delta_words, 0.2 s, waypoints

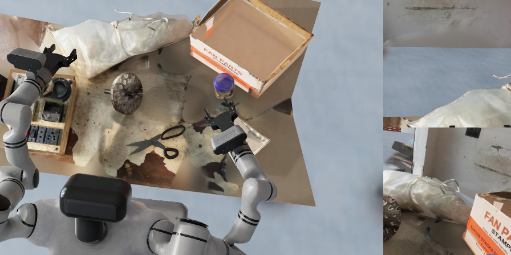R 58 1273 306, -33 48 81, 86 -19 47, 64. L -429 1255 489, 19 61 77, 97 0 -24, 64. Camera 1462, -2 98 19, 100 2 0

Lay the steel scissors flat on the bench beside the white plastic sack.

R left 20 down 9 near 8 tipnear 4 ccw 7 tipright 6
